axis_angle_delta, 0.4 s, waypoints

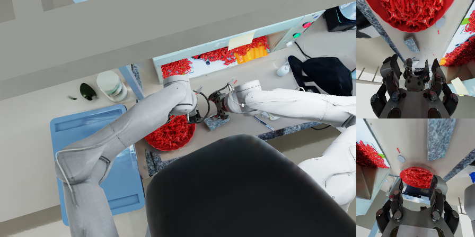R 329 -195 146, 23 27 -94, -97 6 -22, 71. L 341 -119 197, -6 -26 -96, 97 -26 1, 81. Camera 192 16 1040, 17 -7 -98, -39 -92 0

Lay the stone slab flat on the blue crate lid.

right position: -1.1 -1.2 -0.8; rotation: 0.01 -0.63 0.78 26.0; gripper: 8.0
left position: -1.7 -0.1 -0.4; rotation: -0.74 0.14 0.65 9.9; gripper: 8.0
